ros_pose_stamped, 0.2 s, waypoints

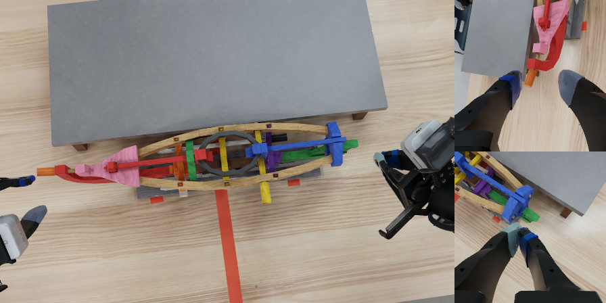R 274 -204 159, 63 44 -65, 57 -82 0, 0. L 278 236 174, 48 -65 -59, -83 -14 -54, 35. Camera 130 14 824, 26 -3 -97, -12 -99 0
right_pose: {position: {x: 0.2744, y: -0.2043, z: 0.1593}, orientation: {x: -0.866, y: -0.271, z: -0.401, w: 0.128}}
right_gripper: {position: 0.0000}
left_pose: {position: {x: 0.2783, y: 0.2363, z: 0.1736}, orientation: {x: 0.603, y: -0.656, z: 0.451, w: 0.047}}
left_gripper: {position: 0.0346}

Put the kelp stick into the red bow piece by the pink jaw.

right_pose: {position: {x: 0.2741, y: -0.2043, z: 0.1595}, orientation: {x: -0.868, y: -0.269, z: -0.398, w: 0.127}}
left_pose: {position: {x: 0.2562, y: 0.2210, z: 0.1670}, orientation: {x: 0.676, y: -0.551, z: 0.473, w: 0.122}}
left_gripper: {position: 0.0358}
